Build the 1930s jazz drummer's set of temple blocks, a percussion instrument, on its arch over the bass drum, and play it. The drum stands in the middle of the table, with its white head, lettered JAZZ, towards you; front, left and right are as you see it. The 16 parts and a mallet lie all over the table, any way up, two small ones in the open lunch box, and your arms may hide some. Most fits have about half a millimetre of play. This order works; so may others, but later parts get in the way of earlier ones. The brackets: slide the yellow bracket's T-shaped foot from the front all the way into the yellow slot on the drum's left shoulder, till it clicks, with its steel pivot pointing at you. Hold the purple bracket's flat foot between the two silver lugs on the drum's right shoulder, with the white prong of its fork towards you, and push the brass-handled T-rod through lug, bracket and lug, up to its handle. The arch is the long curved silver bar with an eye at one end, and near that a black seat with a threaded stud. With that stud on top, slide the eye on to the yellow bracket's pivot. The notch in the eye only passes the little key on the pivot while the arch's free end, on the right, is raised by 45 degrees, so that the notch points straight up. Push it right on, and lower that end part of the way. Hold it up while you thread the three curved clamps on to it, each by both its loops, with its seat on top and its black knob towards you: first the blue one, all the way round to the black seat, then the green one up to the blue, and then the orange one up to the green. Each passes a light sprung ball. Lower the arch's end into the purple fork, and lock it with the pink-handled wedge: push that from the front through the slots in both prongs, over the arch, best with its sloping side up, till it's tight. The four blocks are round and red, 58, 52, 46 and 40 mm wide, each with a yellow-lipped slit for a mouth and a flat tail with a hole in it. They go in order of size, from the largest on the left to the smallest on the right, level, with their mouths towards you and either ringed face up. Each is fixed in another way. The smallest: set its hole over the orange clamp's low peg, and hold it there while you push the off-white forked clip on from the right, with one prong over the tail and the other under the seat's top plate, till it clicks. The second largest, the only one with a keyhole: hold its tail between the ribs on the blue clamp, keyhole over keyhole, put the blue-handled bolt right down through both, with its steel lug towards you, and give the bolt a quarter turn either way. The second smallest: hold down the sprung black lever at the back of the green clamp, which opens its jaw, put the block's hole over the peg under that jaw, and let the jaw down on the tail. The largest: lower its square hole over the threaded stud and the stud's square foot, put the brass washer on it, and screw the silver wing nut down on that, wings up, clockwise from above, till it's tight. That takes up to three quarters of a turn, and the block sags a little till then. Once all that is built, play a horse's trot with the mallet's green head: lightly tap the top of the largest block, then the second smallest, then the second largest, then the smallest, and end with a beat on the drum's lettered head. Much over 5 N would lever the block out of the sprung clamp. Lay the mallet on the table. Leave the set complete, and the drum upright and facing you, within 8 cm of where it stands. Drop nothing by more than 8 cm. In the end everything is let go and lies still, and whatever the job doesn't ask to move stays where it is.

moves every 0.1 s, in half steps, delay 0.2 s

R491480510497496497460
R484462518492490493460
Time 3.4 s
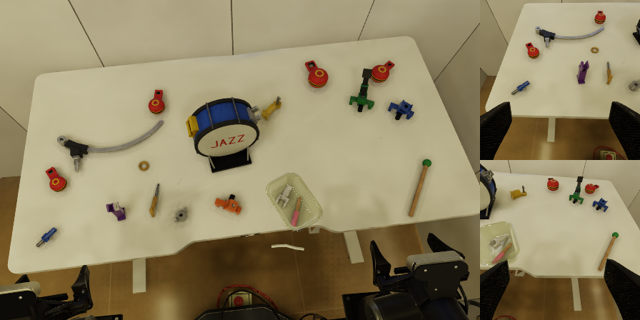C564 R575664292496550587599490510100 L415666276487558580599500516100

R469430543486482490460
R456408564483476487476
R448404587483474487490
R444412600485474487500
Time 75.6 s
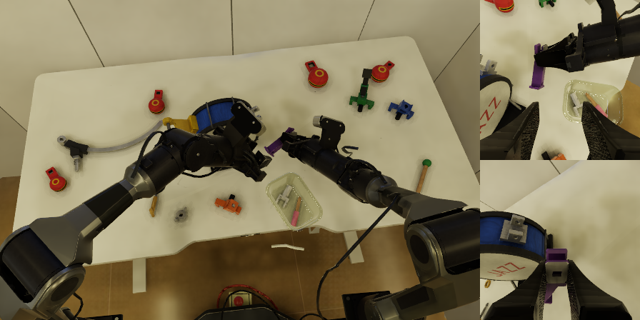C564 R528690363452551571581558513020 L511668335563571532559482422043

R500496508 L458496471503476474500
R499494504 L451506484504474487500
R499494504 L441514487504472493500
R499494504 L429526486501470496500
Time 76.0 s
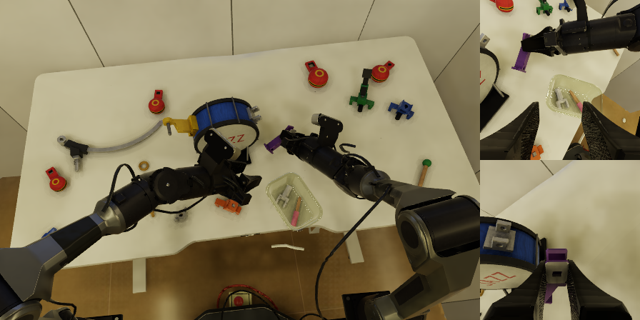C564 R528692364453552572581558511020 L505669326570560539564471429043

R499494504 L450516494503478497500
R498494501 L450518494502478501500
R498494501 L442522494501478502500
R497494503 L429532488499474504500
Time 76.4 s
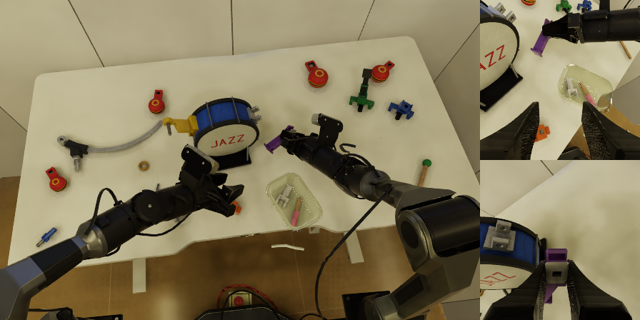C564 R528692365453552572581558511020 L495674323564560547573470438043

R498494501 L446524493501480504500
R499494502 L443524496501478504500
R499494504 L437528494501476504500
R498494501 L426536491500472506500
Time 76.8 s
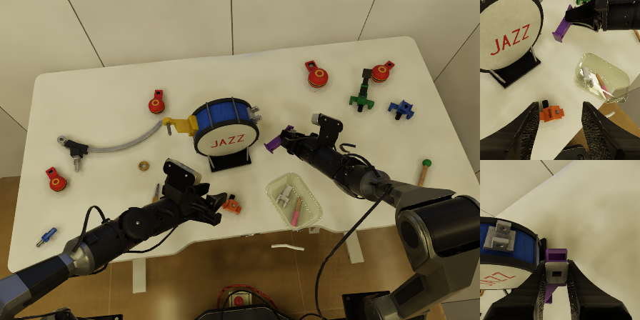C564 R528692365453552572581558511020 L486679320557563553580472447043

R498494501 L447524497501478502500
R498494501 L447524503503476505500
R499494504 L440528506502474507500
R499494502 L432534505504472509500
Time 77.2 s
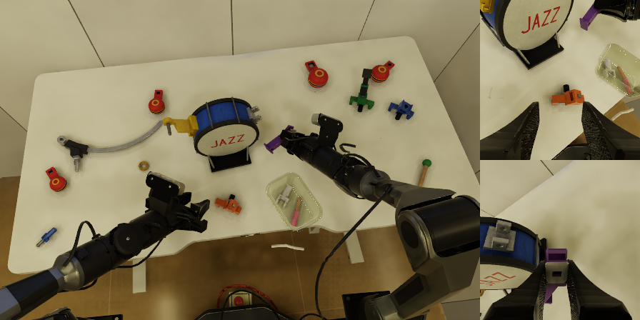C564 R528692365453552572581558511020 L476685318548565559587474459043

R498494501 L424536503501470513500
R498496501 L421536500500468515500
R498494501 L419536500499470516500
R499494502 L423536494497472518500
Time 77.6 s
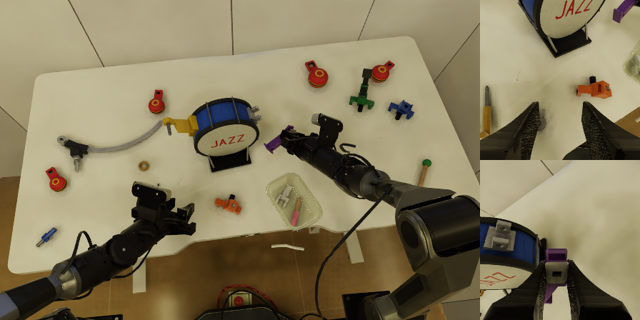C564 R528692365453552572581558511020 L464692317534569564594479473043

R499494504 L430532490494478519500
R498494501 L439526489495482517500
R498494501 L447522489496484515500
R498494501 L456516494499486512500
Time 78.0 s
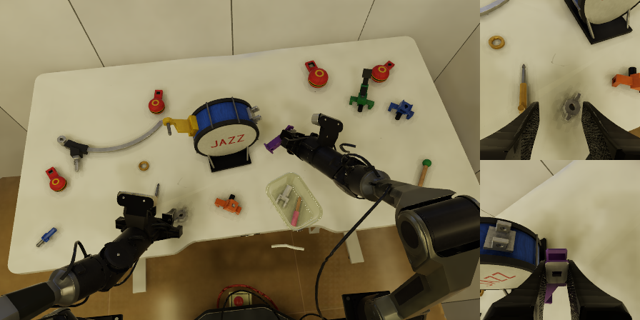C564 R528692365453552572581558511020 L453698314519574565598488486043

R499494502 L464512496499490510500
R498494501 L470510496497492510500
R498494501 L474508495497494510500
R498494501 L476508497498494508500
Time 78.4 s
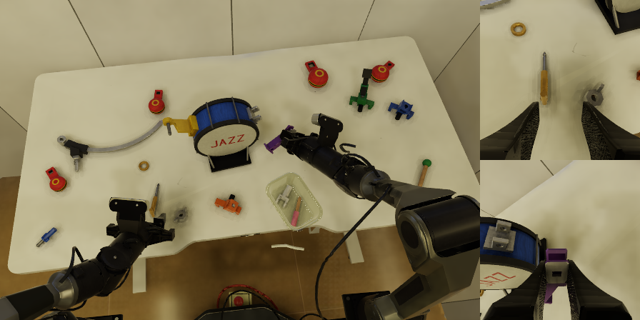C564 R528692365453552572581558511020 L448700312512576564599492491043

R499494502 L476508497498494508500
R499494502 L476508497500494508500
R498496501 L476506497500494508500
R498496501 L482504499500494506500
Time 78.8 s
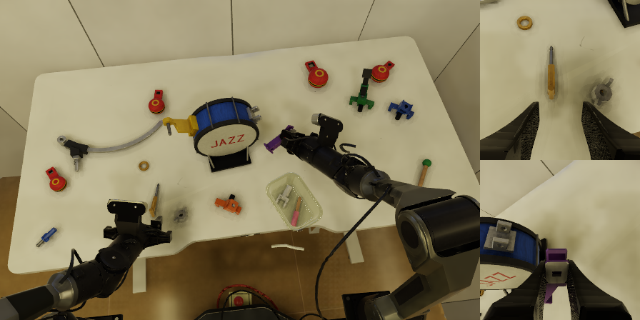C564 R528692365453551572581558511020 L446702311508577563600495493043

R499496502 L487502501
L491500502
L493500502
L493500502
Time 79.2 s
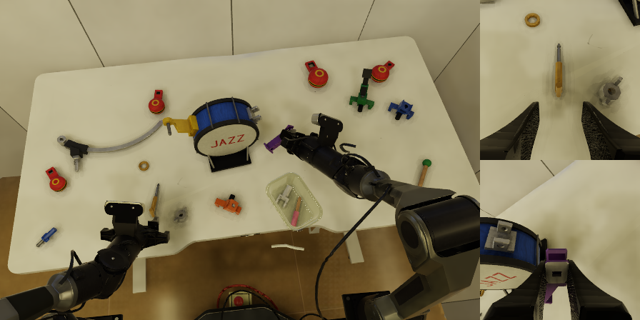C564 R528691365453551572581558512020 L444702311506577563600496495043

R498496501 L493500502
L493500502
L493500502
L493500502
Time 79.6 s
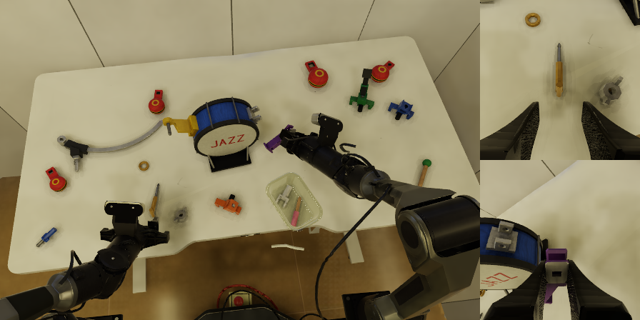C564 R528691365453551572580558512020 L444702311506577563600496495043

L493500502
L493500502
L493500502
L494500500
L496500501
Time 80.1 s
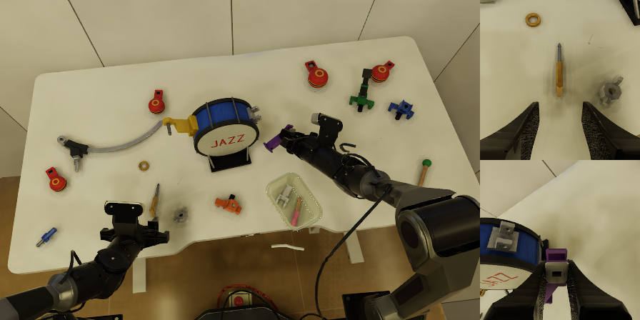C564 R528691365452550572580558513020 L444702311505577563600497495043

hold
hold
hold
L500510506500500500476
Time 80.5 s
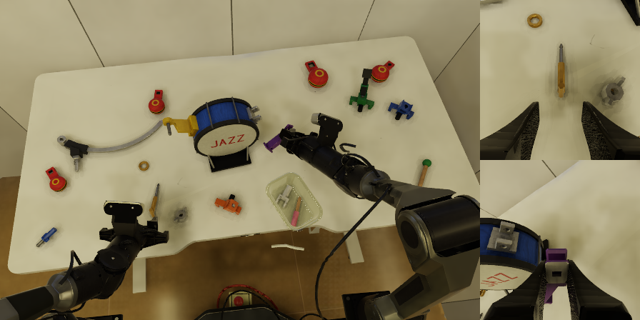C564 R528691365452550572580558513020 L444702311505577563600498496043

L501518513499500502476
L502532521499502502488
L505536526
L507528521
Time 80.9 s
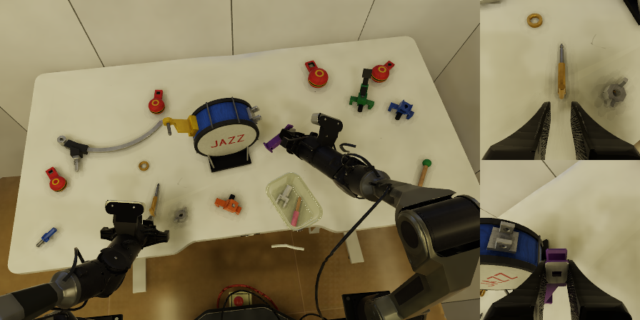C564 R528691365452550572580558513020 L443704313503577563600499496020

L509524519
L509522519
L508518517
L507512519
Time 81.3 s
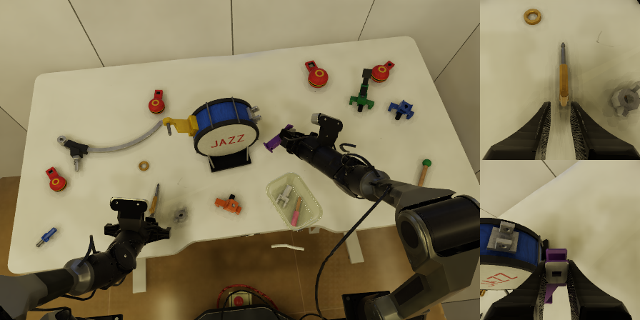C564 R528691365452550572580558513020 L443709315503578563600500495020

L507510521
L506510523
L505508520
L505508520
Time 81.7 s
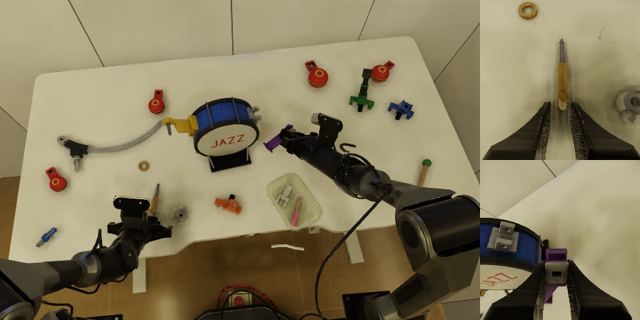C564 R528691365452550572580558513020 L444712317504578562600499494020

L505508520
L503504518
L504500514
L503498511502500499480
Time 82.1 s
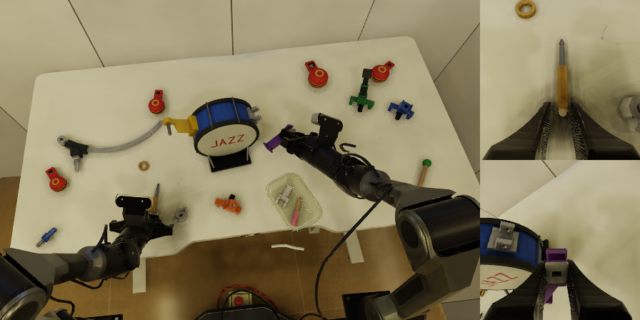C564 R528691365452550572580558513020 L444714318504578562600499494020

L504498509502500499480
L504498509502500499491
L504498509502498499491
L504498509502498501491
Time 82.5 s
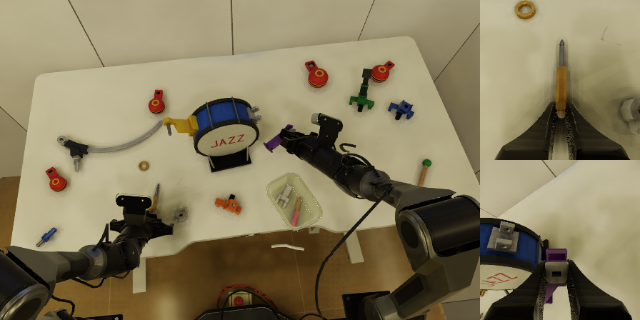C564 R528691365452550572580558513020 L444714319504578562600499494009

L502496509
L502498509
L504498509
L504498507
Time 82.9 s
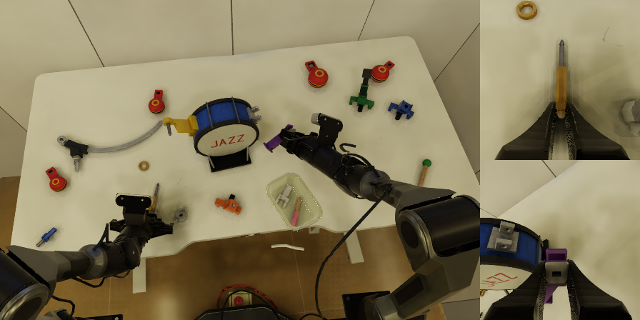C564 R528691365452550572580558513020 L443714319504578562600500495009

L504496507
L504496507
L504498507
L504498507
L504496507
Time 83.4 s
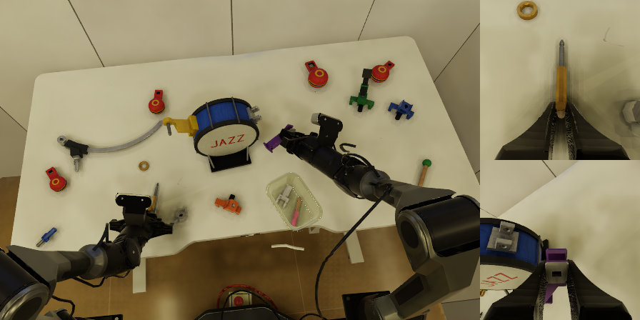C564 R528691365452550572580558513020 L443714319503578562600500495009

L504498507
L504498507
L504498507
L504496507
L504498507
L504498507
L504496507
L504496507
L504498507
L504498507
L504498507
L504498507
L504498507
L504498507
L503498505
L503498503
hold
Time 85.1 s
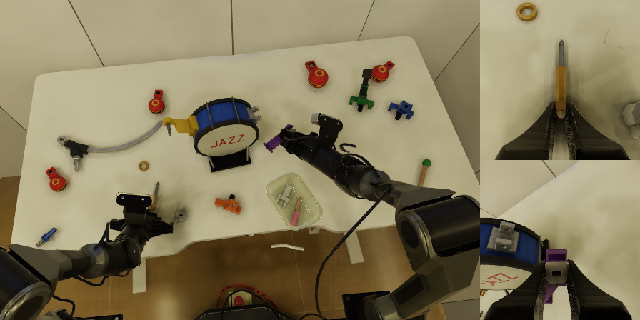C564 R528691365452550572580558513020 L444714320503578562600500495009

L501498502
L501488502
L501478502
L506454502501500496491
L508434500500500494491
L523432498503496482491
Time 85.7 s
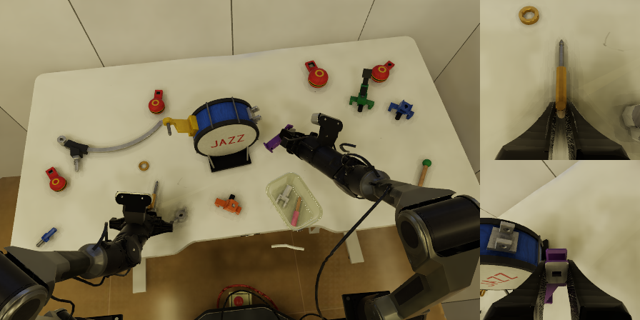C564 R528691365452550572580558513020 L443711320503578563600500496009

L538440497508492473491
L553448497511488462491
L561452499515486456491
L560450501516484453491
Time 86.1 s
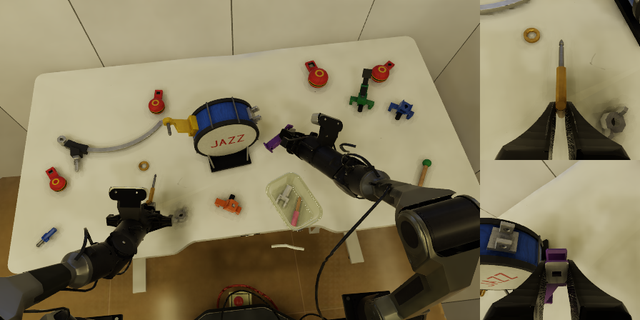C564 R528691365452550572580558513020 L447702320508575566599489500009

L560448503520482454491
L558448502520482454491
L555450503520482454491
L553450503520482454491
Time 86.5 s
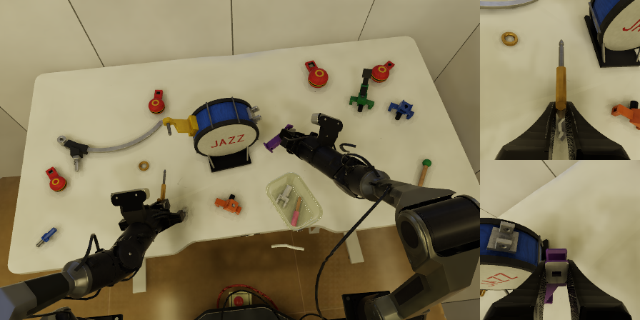C564 R528691365452550572580558513019 L457696320518565573593465509009

L554450501518482453491
L554452501517482455491
L553454503517482455491
L558454506517482455491
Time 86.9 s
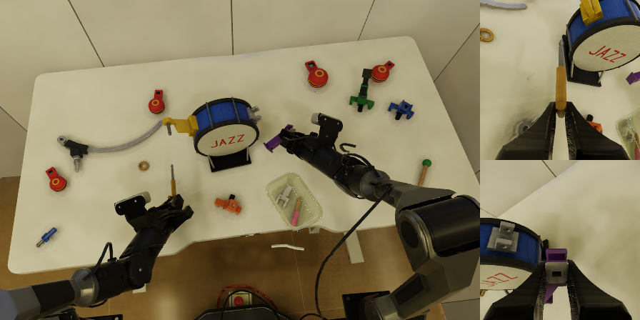C564 R528691365452550572580558513019 L466689320525552582580441514009

L562456509517484455491
L571470521514490460491
L577484530509496467491
L578492533508500473491
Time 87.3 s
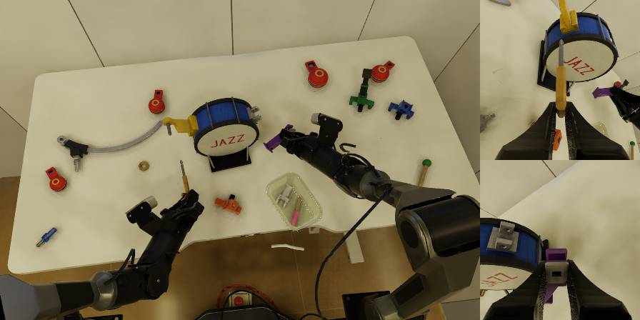C564 R528691365452550572580558513019 L476683322527539588562423516009

L579496535507504475491
L579498537507504475491
L580498540505504474491
L558496531505502483491
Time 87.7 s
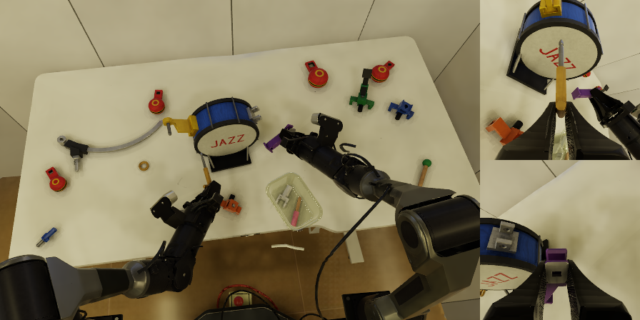C564 R528691365452550572580558513019 L490685327532533589550414514009

L555496533505502483491
L562496537506504481491
L573498542505504476491
L556496531505504483491
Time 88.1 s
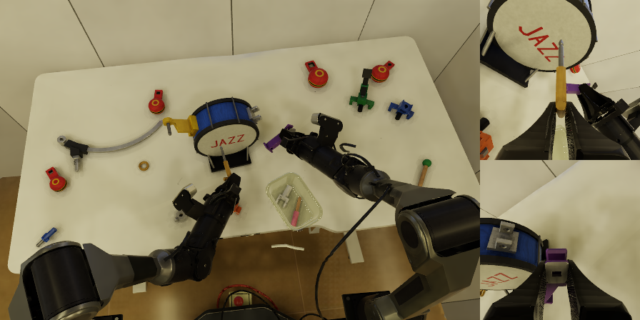C564 R528691365452550572580558513019 L500686333536529589540409513009

L548494528504502485491
L544494529506502485491
L543492531506502485491
L538492528506502487491
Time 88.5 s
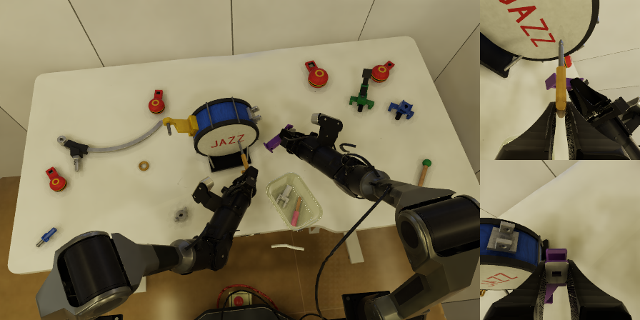C564 R528691365452550572580558513019 L510688338540524588532406512009

L531490522505502491491
L526490518504500493491
L517490513504500495491
L513490514504502495491
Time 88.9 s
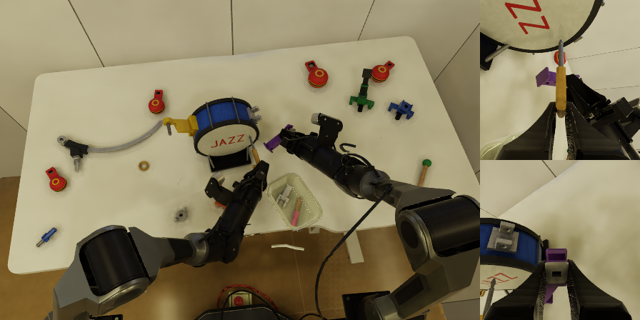C564 R528691365452550572580558513019 L516688341542521588526404510009

L510492515
L511492518504502495491
L514492517
L513492514502500494491
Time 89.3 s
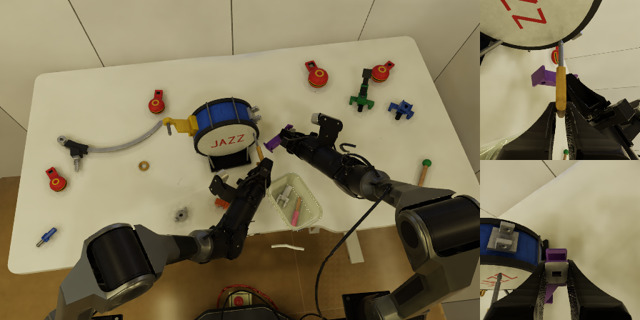C564 R528691365452550572580558513019 L518688343542520588524403510009

L509490511
L504490507
L501492504
L501494504
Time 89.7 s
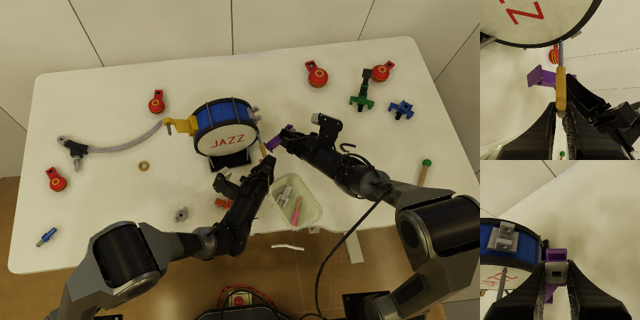C564 R528691365452550572580558513019 L519688345543518589522403510009

L501494504
L501494504
L501492504
L501492502
L501492502
L502494501
L501494502
L501492502
L502494501
L502494501
L502494501
L502492501
L502492501
L502494501
L502494501
L502494501
L502494501
L502494501
L502494501
L501494502
L499496502
L500496500
L500496500
R507486496505502504490 L500496500
R516470494510506507490 L500496500
R528446489519510512490 L500496500
R539426486526516518490 L500496500
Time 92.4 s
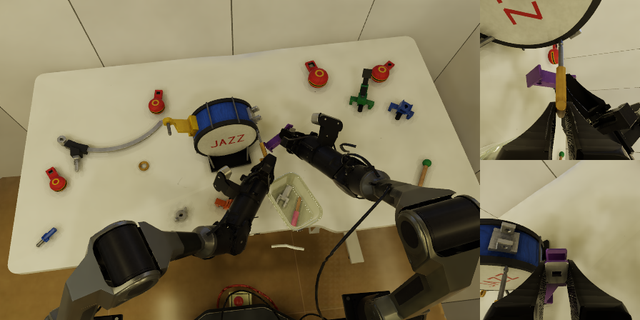C564 R528690365452548573580559513019 L519688345543518588522403509009

R529424515525516515490 L500496500
R515434542521514514490
R503454555516510509490
R495466553511506505490
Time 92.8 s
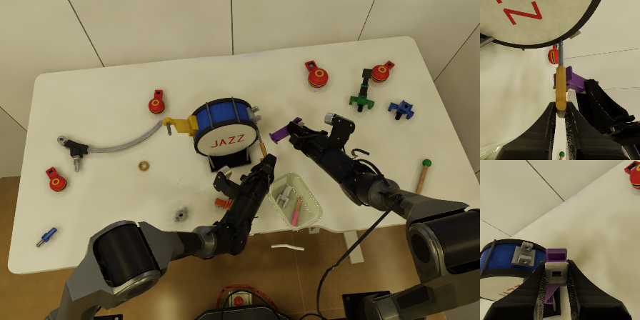C564 R532679367455535582575564515019 L519688345543518588522403509009

R492482541505504504490
R491490531
R495496526502502501490
R494500521
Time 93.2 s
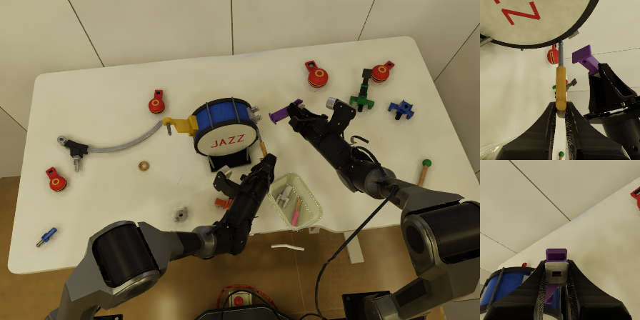C564 R531674375456528585574566516019 L519688345543518588522403509009

R496502515
R492500512
R490502512500502500490
R488504513
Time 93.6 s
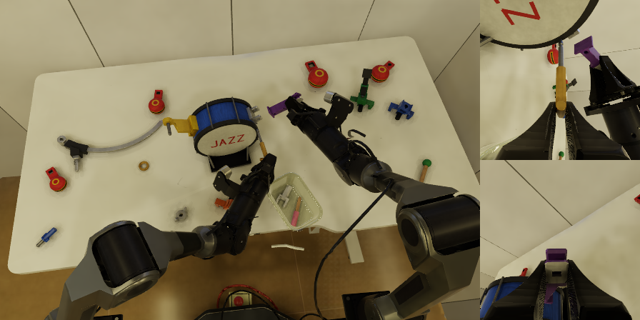C564 R530673378456527586573566517019 L519688345543518588522403509009

R491504510
R496502505
hold
hold
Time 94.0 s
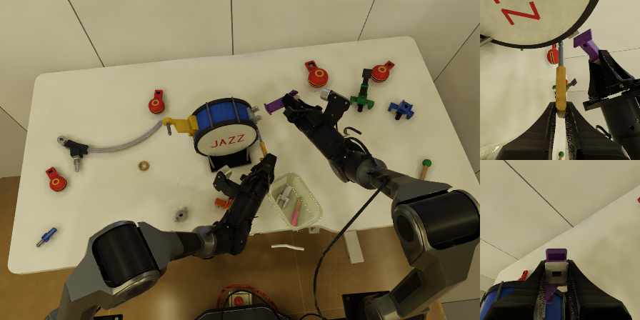C564 R529673380457526586573566516019 L519688345543518588522403509009

hold
hold
hold
hold
hold
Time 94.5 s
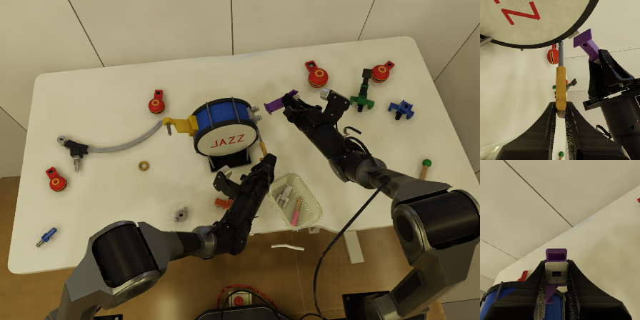C564 R529674380457527586573566516019 L519688345543518588522403509009

hold
hold
R494502498 L502496501502500501491
R490504499 L506490500
R488504499499498502490 L506486500504500501491
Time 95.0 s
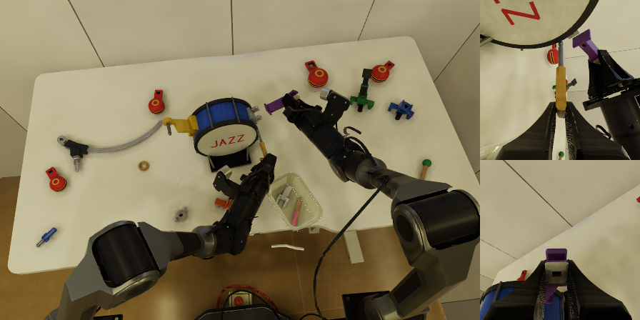C564 R528674380457527586574566516019 L519688345543518588522403509009

R487504501 L505486504
R485504500499496502490 L504488507504500501491
R487502501 L503492505
R492500500 L501498504
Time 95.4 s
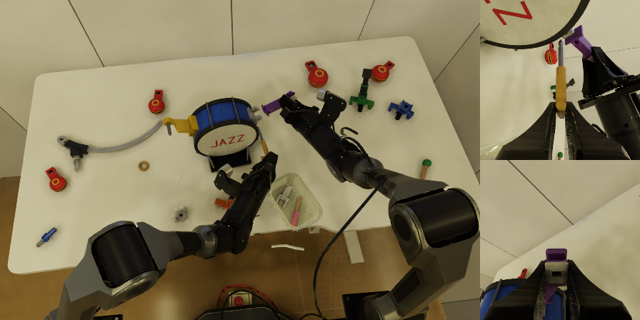C564 R526675380456528586574566516019 L520686346543517589522403507009

R496498499
hold
hold
hold
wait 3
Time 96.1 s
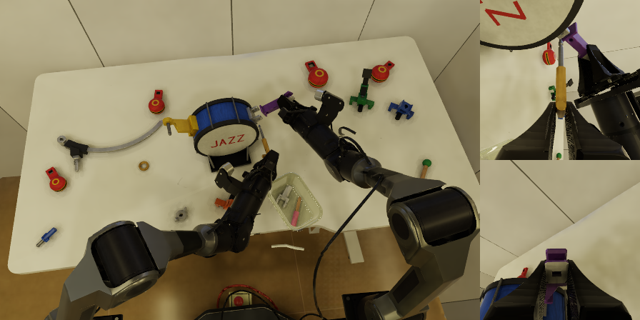C564 R526675380456528585573566516019 L521685346543516589522403507009

hold
R496500499
R494502498
R496502499
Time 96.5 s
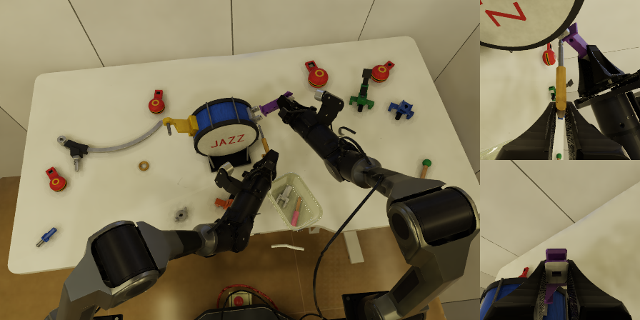C564 R526675380456528585573566516019 L520685346543516589522403507009

hold
hold
hold
R496504499
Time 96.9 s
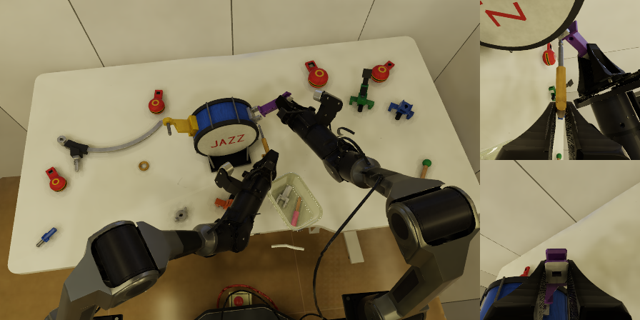C564 R525675379455527585573567517019 L520685346543516589522403507009

R492508498499502502490
R488508497
R488510497
R494508498
R499506498
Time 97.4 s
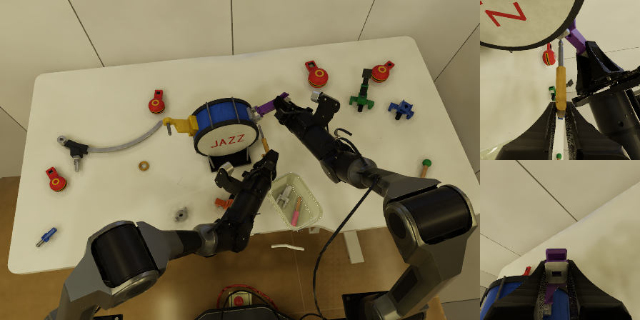C564 R523676379455527585572567517019 L520685346543516589522403507009

R502504499
hold
hold
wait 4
R498504499
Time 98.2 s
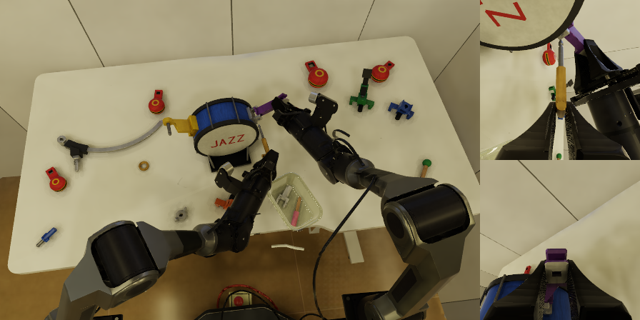C564 R523676379455527585572567517019 L520685346543516589522403507009

R492506498
R488508497
R487508496
R487510496
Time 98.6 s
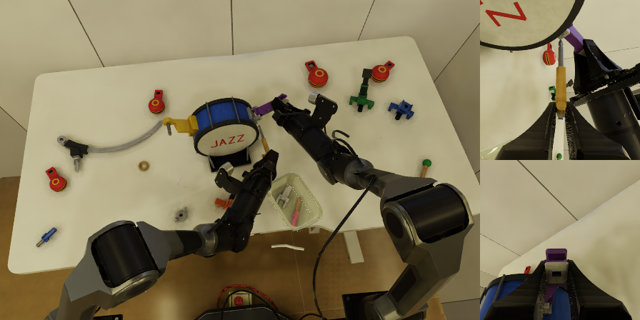C564 R522677379456527585572567516019 L520685346543516589523403507010

R487510494500498500490
R491508495
R495504496
R495504496
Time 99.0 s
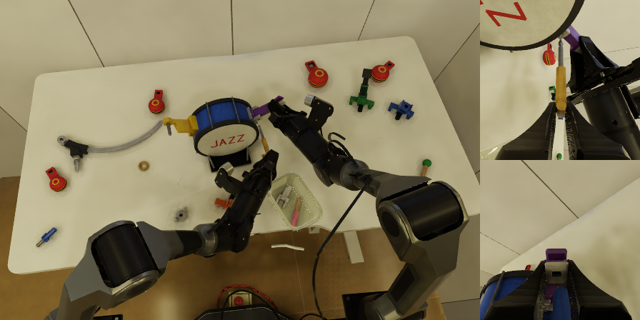C564 R520678379456527586572567517019 L520685346543516589523403507010

R495504496
R495504496
R495504496
R495504496
R495504496
R494504498
R496502499
R496502499
R496504499
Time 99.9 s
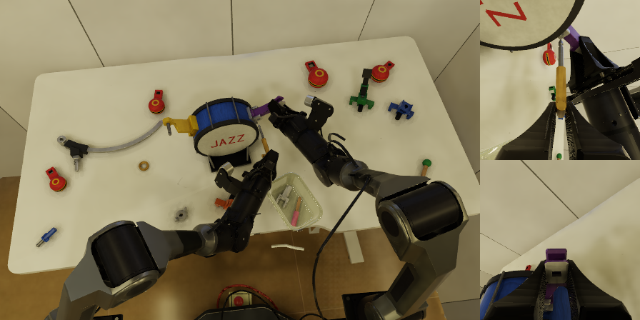C564 R520678378456526586572568516019 L520685346543516589523403507010

R496504499
R496502499
R496502499
R496502499
R496502499
R496504499
R496502499
R496502499
R496502499
R496502499
R496502499
R496502499
R496502499
R496502499 L500500506
R496502499 L499500510
L499502516
L501502511
L500502506
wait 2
